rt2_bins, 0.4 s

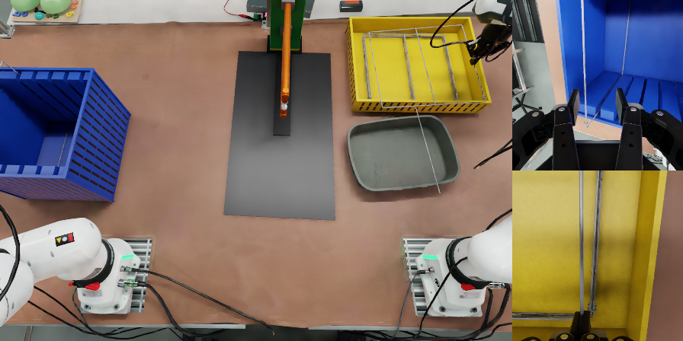R 645 -676 165, -6 -6 -100, 2 -100 6, 4. L 377 735 423, -1 39 -92, -2 -92 -39, 45. Camera -48 32 1041, 33 3 -94, 0 -100 -3

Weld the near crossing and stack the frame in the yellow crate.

0 159 114 97 129 128 121 255 130 154 79 129 127 128 126
